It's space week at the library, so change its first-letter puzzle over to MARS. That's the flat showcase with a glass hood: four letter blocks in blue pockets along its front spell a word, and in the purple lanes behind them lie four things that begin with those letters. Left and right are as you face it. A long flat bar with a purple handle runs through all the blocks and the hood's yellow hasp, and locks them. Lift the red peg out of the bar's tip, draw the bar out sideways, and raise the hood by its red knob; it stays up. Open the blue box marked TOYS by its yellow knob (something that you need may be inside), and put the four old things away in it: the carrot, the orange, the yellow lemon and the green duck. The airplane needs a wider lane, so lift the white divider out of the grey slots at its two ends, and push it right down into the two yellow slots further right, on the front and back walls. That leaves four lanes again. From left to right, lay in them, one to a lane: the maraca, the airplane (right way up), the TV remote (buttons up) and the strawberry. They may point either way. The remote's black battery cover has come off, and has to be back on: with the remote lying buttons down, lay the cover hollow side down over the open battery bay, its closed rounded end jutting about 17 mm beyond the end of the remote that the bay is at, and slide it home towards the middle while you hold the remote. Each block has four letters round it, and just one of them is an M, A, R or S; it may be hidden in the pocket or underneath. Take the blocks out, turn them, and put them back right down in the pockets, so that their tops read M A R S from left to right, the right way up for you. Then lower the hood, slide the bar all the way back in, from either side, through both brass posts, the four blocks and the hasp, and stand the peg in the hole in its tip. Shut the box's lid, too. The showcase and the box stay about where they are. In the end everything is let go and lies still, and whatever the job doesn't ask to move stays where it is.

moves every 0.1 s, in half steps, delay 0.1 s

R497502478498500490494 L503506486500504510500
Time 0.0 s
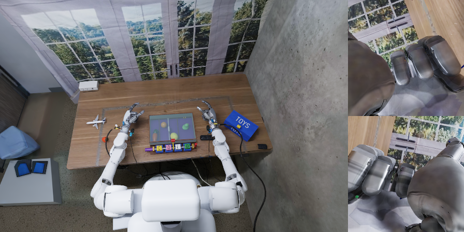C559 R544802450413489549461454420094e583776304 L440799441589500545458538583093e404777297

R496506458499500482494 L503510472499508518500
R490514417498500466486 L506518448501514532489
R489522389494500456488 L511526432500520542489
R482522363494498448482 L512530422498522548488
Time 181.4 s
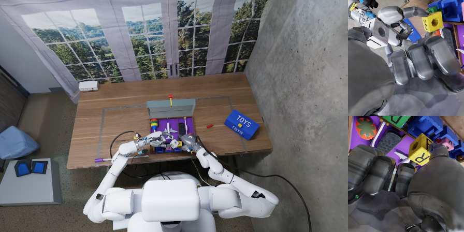C559 R508815381468594511507514401035e610758283 L493783370588515455540527587033e401777277

R496512498 L478442491478516447490
L483446487478516449490
L485446485478516451490
L489458487484514461490e520510507
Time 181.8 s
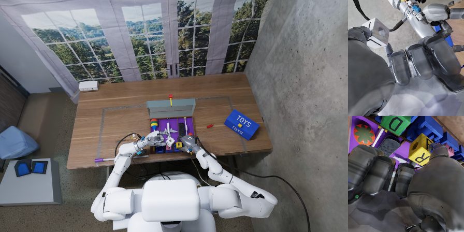C559 R508818380468594510507513401035e609759282 L488769367577469445562520576033e408781280

L492468492487510469490e514506507
L500484496493506486490
L504496498
hold
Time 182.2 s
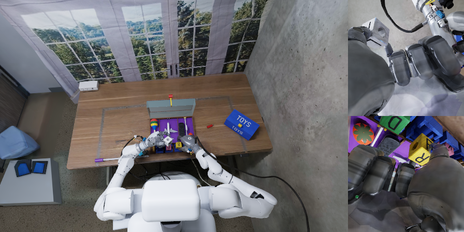C559 R508817380468594510507513401035e608760282 L487765366570456444568516572033e410782281

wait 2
R498508498496502502490
R498516496494504504490
R498520498496502504490
R498520496
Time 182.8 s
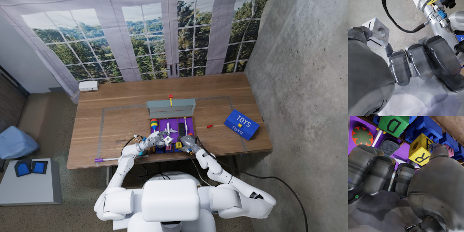C559 R508819381466594509506511401034e608761281 L487765366570456444568516572033e410782281

R502514494
R502506492
R502504496494500496490
R500504500490500490490
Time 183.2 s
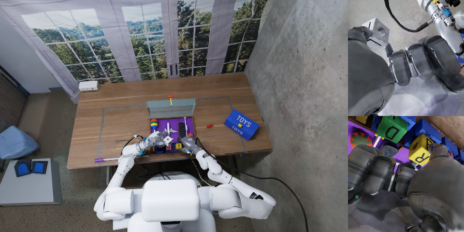C559 R508821380467594507506510401034e607762282 L487765366570456444568516572033e410782281

R496506504487500485490
R492508506485500481490
R494512506487500485490
R494516504488500489490
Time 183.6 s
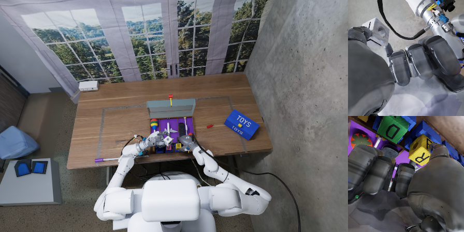C559 R507822380477597500507501400034e604764287 L487765366570456444568516572033e410782281

R496522502494500496490
R498524502
R500516498
R500506498
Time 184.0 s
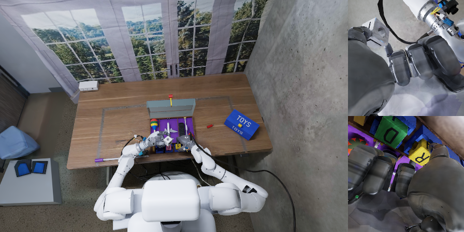C559 R507826381480598496506497400034e602766290 L487765366570456444568516572033e410782281

hold
hold
R500502498500500500514 L490502506492502506490
R500502498500500500514 L479502513483506511490
R500502498500500500512 L463502522471510521490
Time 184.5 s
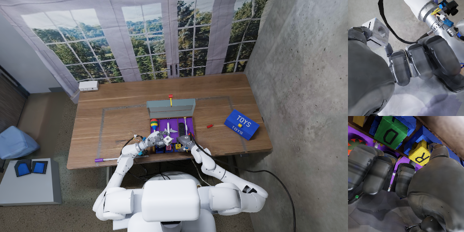C559 R507826381480598496506497400041e602766290 L485766367570455445569523569033e405779282

L453502530463514528490
L445502532460516532490
L442500533458516534490
L444500536458516532490
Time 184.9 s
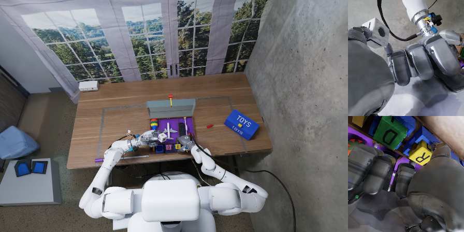C559 R507826381480598496506497400043e602766290 L477767372573454450568552552033e393771285

L446498536462516532490
R500476500 L457500532471512525490
R500450500 L467498527477508519490
R492426504512492501500 L483500515488504509490
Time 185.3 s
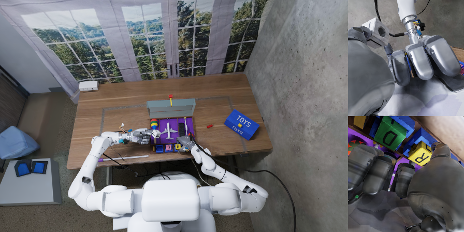C559 R507825380480598495506496400043e603765290 L467767377577456454560575529033e384759295

R486416503522484503500 L494498508
R478418493536472504500
R475424487546464504500
R475432481548460502500
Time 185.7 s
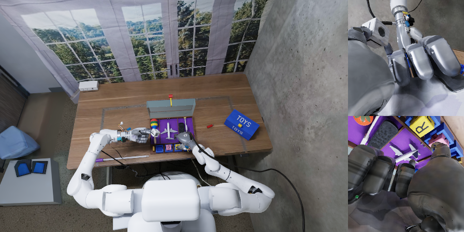C559 R503808380477597512520517404044e609758290 L466767379578457454558577526033e383757298

R479434481546460502500
R477434483546460502500
R477434485548460502500
R479436487548462502500
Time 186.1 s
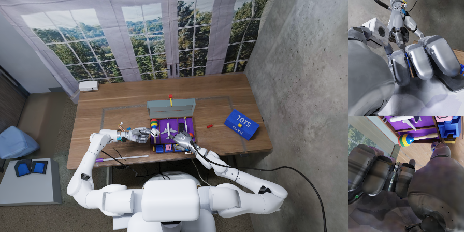C559 R496793377466587536544549425044e617746288 L466767379578457454558577526033e383757298

R480436489548462502500e508480502
R478434491548462502505e500498502
R478430495548464504505
R474426495550462504500
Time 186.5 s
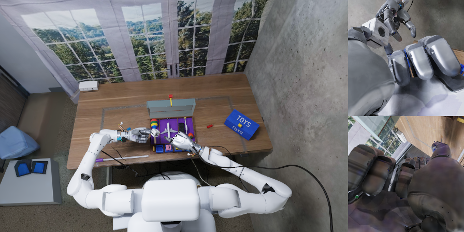C559 R491779373451570552560571462046e619741289 L466767379578457454558577526033e383757298

R474422499550462504500
R474424501548464506500
R472424501548464506500e474538543
R478436503538472506500e476534539
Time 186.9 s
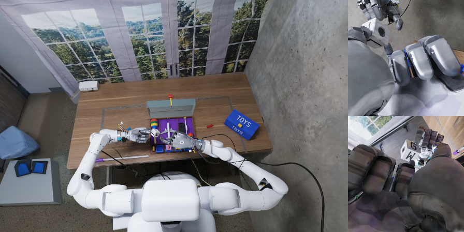C559 R485766370433549556562578505047e616744295 L466767379578457454558577526033e383757298

R484444507528480505500
R490468506516490503500
R494486506506498500500
R498496502
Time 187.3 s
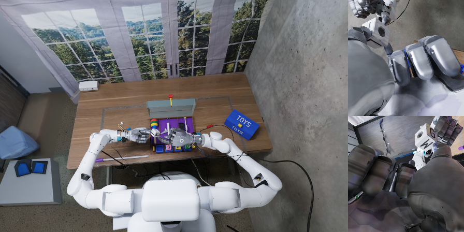C559 R483758370426538555559577525047e613748301 L466767379578457454558577526033e383757298

hold
R498496498
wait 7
R486508509
R473514519
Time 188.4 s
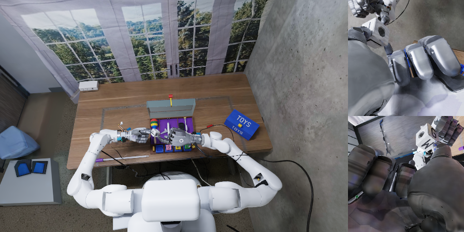C559 R482758371426538555559577526047e613749301 L466767379578457454558577526033e383757298

R465518522498502498500
R463516524
R469514521
R475514519
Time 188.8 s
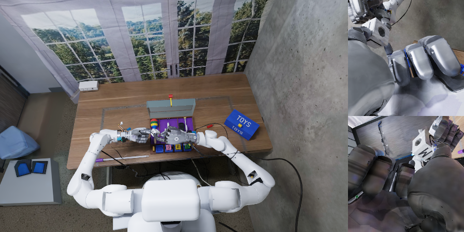C559 R475761375427539555560576525047e608754306 L466767379578457454558577526033e383757298

R485508511500500500460
R494504504500500500460
R498502502500500500469
R500502502500500500469
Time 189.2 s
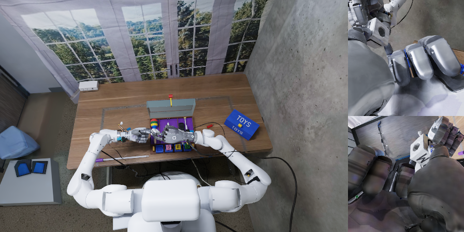C559 R474762376427539555560576525034e605756308 L466767379578457454558577526033e383757298

R500500502500500500469
L500500500500500500519
L500500500500500500519
L500500500500500500514
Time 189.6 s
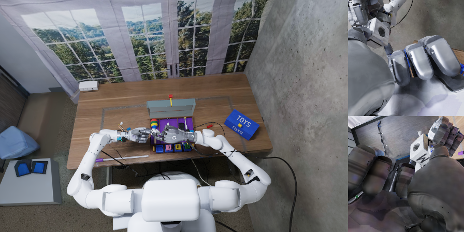C559 R473762376427539555560576525034e605756308 L466767379578457454558577526038e383757298

hold
hold
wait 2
L484508509
L469518517
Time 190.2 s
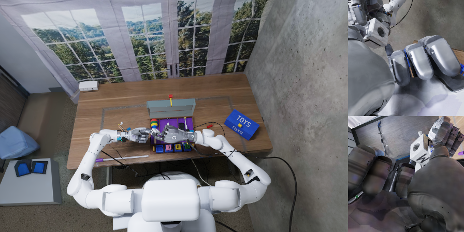C559 R473762377427539555560576525034e605756308 L465767379577456454558577525046e383757299

L461522526
L461520528
L475510519
L492502510
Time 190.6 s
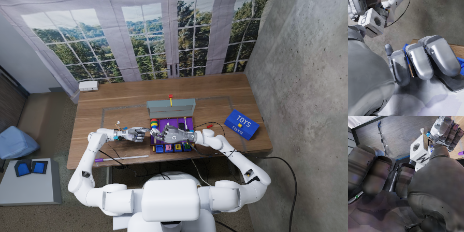C559 R473762377427539555560576525034e605756308 L459771383578457454558577525046e383757301

hold
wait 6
R510512500490508500490 L506510498510500508500
R518524501480516499490 L512522499517500517500
R532540497466524498490 L522534495529500527500
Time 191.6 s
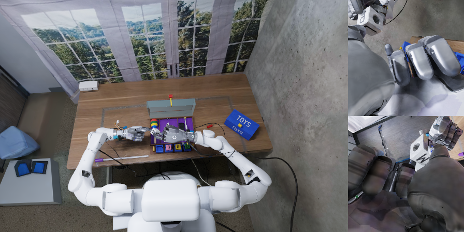C559 R475763378429542557561577519034e606756306 L459773384579462453555578529046e383756302

R542550498458532496490 L528544493539500534500
R548560496454536496490 L535544490544502536500
R548560492450536496490 L537548488544502538500
R548562490450536496490 L537546486544502538500
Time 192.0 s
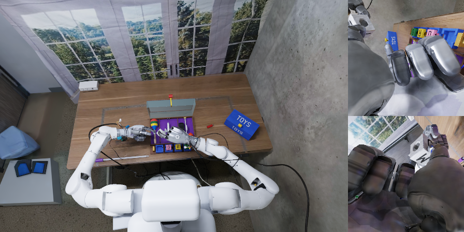C559 R483773379444560556562576480034e612753295 L464783384585497448534578552046e382755298

R548560492452536496490 L537548486544502538500
R546560492450536496490 L539548484544502536500
R544556492450536498490 L539548484544502536500
R544552494452536498490 L541548480542502538500
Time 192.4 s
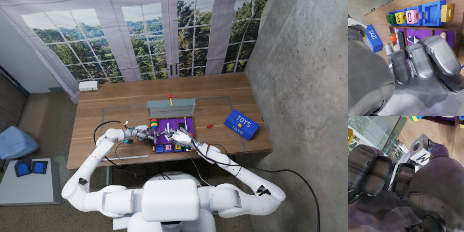C559 R494785380460580544552560439034e615750287 L471793384580538454513564576046e379754292

R544552496452536498490 L543550478542502538500
R542548498454536498490 L545550476540504536500
R540546500454536498490 L545552476540504536500
R538542502454536500490 L547552476540502536500
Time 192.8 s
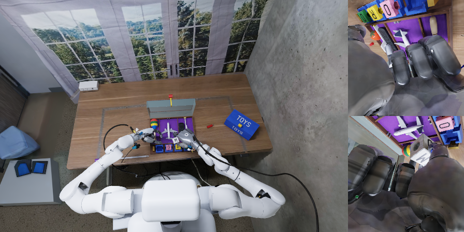C559 R506799380473595519529527408034e613753284 L477805383561576477496532595046e379754288

R536538506456536500490 L549554472538502536500
R526528507466528500490 L549552472535502532500
R514518507476520503490 L547552474531504527500
R506508504488510501490 L533560477515504515500
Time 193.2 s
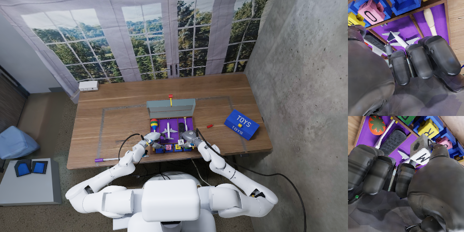C559 R513807381476597499509501400034e609759286 L484815382539592502491501600046e383760288

L521566479
R496496500 L500558494
R498496500 L498546496
R498498500 L498526498500500502460
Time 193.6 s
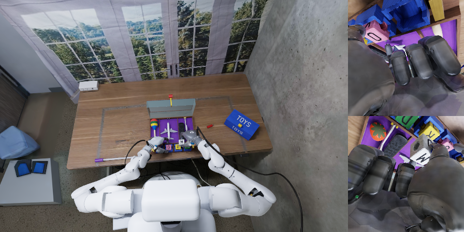C559 R513807381476597497508499400034e608760287 L487825380538592502493500600046e386764287

R498498500 L498512496500498502460
L496502500500498502469
L498502500500500500469
L498502500500500500469
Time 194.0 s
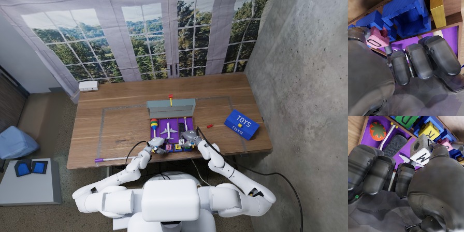C559 R513807381476597497508499400034e608760287 L487827380538593503493500600033e387765287

L496502500
L496502500
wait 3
L498476500
L498452500
L498428500498502494490
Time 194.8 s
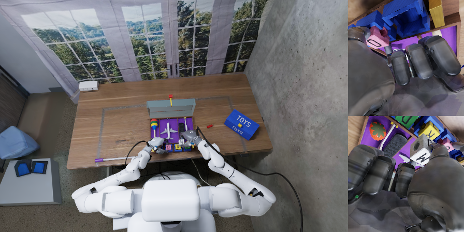C559 R513807381476597497508499400034e608760287 L486825379537593502492501600033e386763287

L500416498497506486490
L490416494491512468490
L478418491486514453490
L458426498484514451490
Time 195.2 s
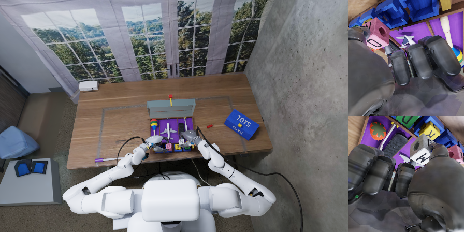C559 R513807381476597497508499400034e608760287 L486810375553584491500511599033e379755285

L458432496482516449490
R476502497504500502490 L456438494480516449490
R450506496506500506490 L458442490480514449490
R409516486505500512490 L462442488480514449490e518540493
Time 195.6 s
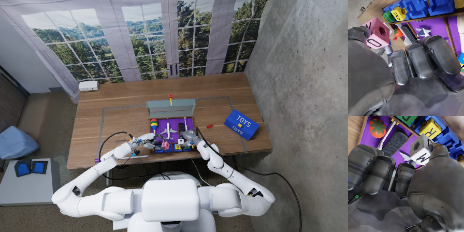C559 R510806382475597500507502400034e606762287 L479796372578555471519523595033e375746283

R385522485507500512490 L467442486478516447490e526554497
R369524478507498514490 L468440489478516445490
R365524476507496516490 L470442489480516447490
R395526481505498512490 L473442485478516447490
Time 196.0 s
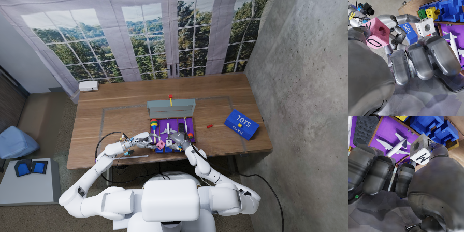C559 R489809380467594508507510401034e594773287 L473783368588515455540527587033e379755282

R425526485504498508490 L475442485478516447490
R460536490 L477444483478516449490
R484548493 L479444483478516449490
R498538496 L485456485484514459490
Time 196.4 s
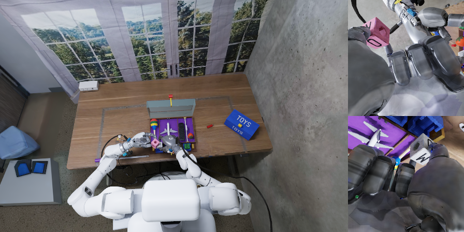C559 R476814378461592511507514401034e585779286 L466770364579473445560522577033e385763284

R500520494 L491468488489510469490
R498506496 L496482496495504484490
R500506496 L502496498
R500506496
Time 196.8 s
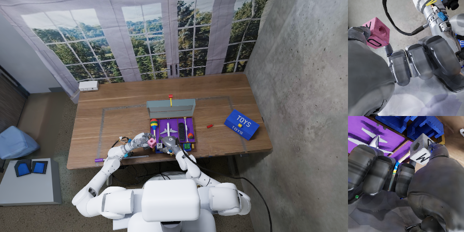C559 R476817378462592510507514401034e584779286 L464765363570456444568516572033e388767284

R500506496
R500504498
hold
hold
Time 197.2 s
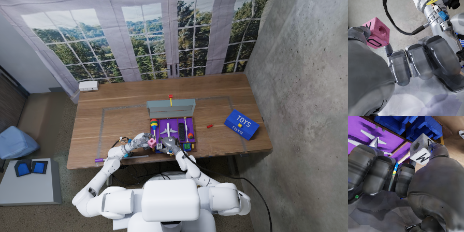C559 R475817378462592509507513401034e584779286 L464765362570456444568516572033e388767284

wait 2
R498510500498500502490
R496518498494500504490
R500518498
R504512500
R504508498500500498490
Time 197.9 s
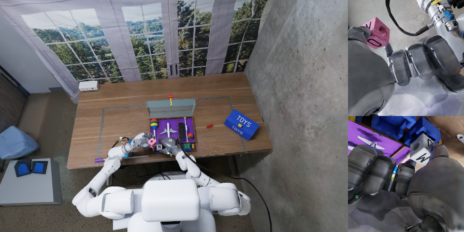C559 R475820377460592507507511401034e584779286 L465765362570456444568515572033e388767284

R506506496496500496490
R500506500489500487490
R494506506483500481490
R492510508485500483490
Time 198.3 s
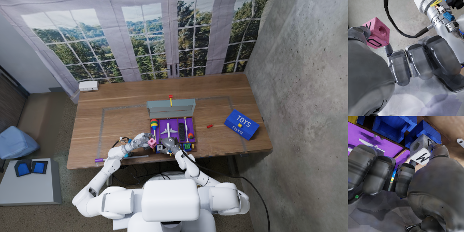C559 R476821377466594503508505400034e582780288 L465765362570456444568515572033e388767284

R492514508487500485490
R494518506492500492490
R496522504
R498516500
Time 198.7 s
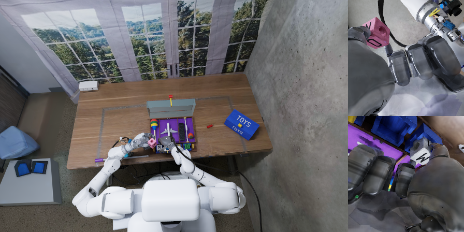C559 R475825378474597495508497400034e577781295 L465765362570456444568515572033e388767284

R500506500
hold
hold
R500500500500500500515
R500500500500500500515
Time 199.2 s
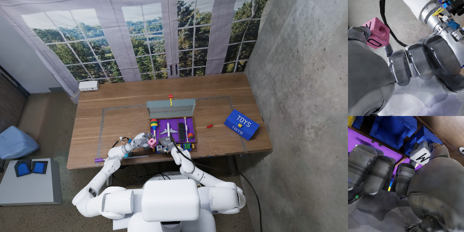C559 R475826378474597495508497400034e577781295 L465765362570456444568515572033e388767284

R500500500500500500512
hold
hold
hold
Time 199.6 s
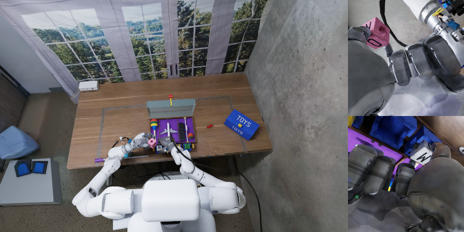C559 R474826378474597495508497400043e577781295 L465765362570456444568515572033e388767284

hold
R500476500
R500452500
R504434506499504512500
R512434509495506522500
R534446512486514535500
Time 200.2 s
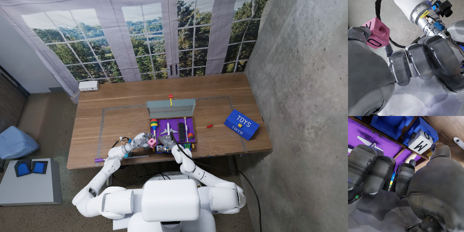C559 R474818377469595493507495400043e578780294 L465765362570456444568515572033e388767284

R545452514482518547500
R557460515480522551500 L510510510496490504490
R563464513480524551500 L519522519490480508490
R561466513478524551500 L531542527481466513490
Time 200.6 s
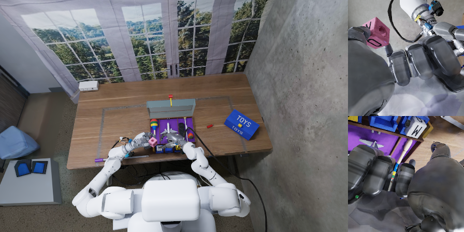C559 R480807379438577486501482402043e583779283 L466766365573456448564518575033e388767282

R560466511478522551500 L538554536475454517490
R559470513478522551505 L543558534471450517490
R557472513478522551505 L547558534471450517490
R555472513476522553500 L549556532473452517490
